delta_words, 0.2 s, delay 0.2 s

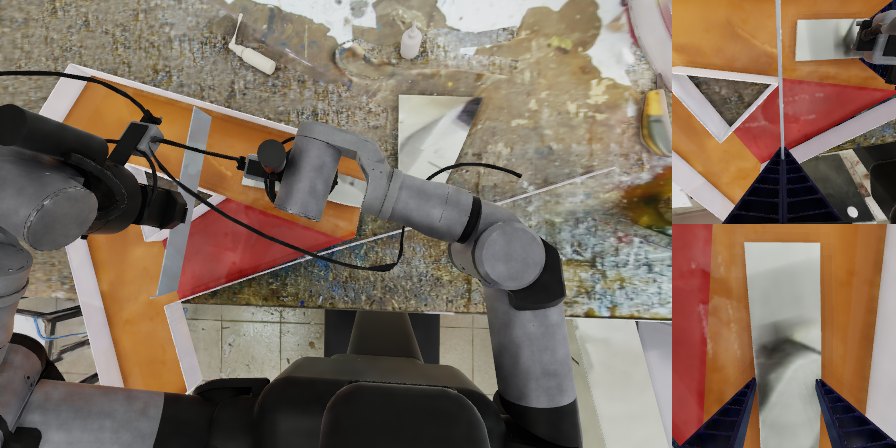R -154 757 88, -30 95 6, 22 1 98, 60. L -329 579 23, 1 100 0, 98 -1 -21, 2. Camera 782, -11 99 0, 99 11 0

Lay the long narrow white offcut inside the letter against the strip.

R left 1 down 4 tipaway 0 close 41 L right 0 close 2
